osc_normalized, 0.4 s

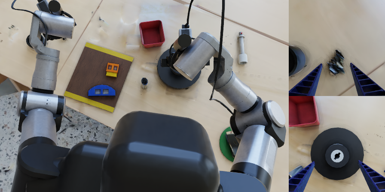R 434 -96 101, 34 6 -94, 18 -98 0, 103. L 532 416 33, 39 31 -87, 63 -78 1, 66. Camera 92 -1 983, 21 3 -98, 14 -99 0

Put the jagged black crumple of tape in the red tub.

[0.000, 0.000, 0.000, 0.000, 0.000, 0.000, -1.00, 0.006, -0.001, -0.042, 0.000, 0.000, 0.000, -0.25]
